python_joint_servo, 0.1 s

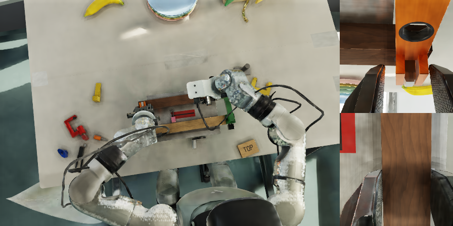R joints -89 -34 74 27 32 35 63, 338 -15 83, -2 42 -91, 100 5 1, 30. L joints -80 80 -78 -21 44 -19 -55, 316 173 106, 58 5 -81, -10 100 0, 30. Camera 176 101 833, 16 -2 -99, -10 -99 0
right.servo_j([-1.560, -0.600, 1.292, 0.473, 0.554, 0.616, 1.105])
right.gripper.move(0.030)
left.servo_j([-1.388, 1.391, -1.361, -0.370, 0.769, -0.340, -0.959])
left.gripper.move(0.030)

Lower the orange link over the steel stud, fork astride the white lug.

right.gripper.move(0.000)
left.servo_j([-1.419, 1.429, -1.347, -0.405, 0.724, -0.358, -0.986])
left.gripper.move(0.032)
